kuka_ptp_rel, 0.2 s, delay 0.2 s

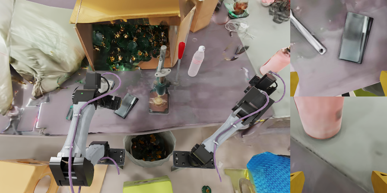R joints -44 138 91 20 6 -2, 448 -687 58, 57 -69 -44, -74 -66 7, 77. L joints 2 63 56 -60 8 14, 246 213 175, 40 -13 -91, -25 -97 3, 93. Camera -114 17 929, 46 1 -89, 4 -100 0

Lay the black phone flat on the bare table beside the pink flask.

R: PTP_REL {A1 -0.95, A2 -10.83, A3 -7.81, A4 -7.26, A5 -3.40, A6 -0.18}
R: GRIP(76.2)
L: PTP_REL {A1 -2.66, A2 -0.48, A3 -6.89, A4 7.68, A5 0.42, A6 0.65}
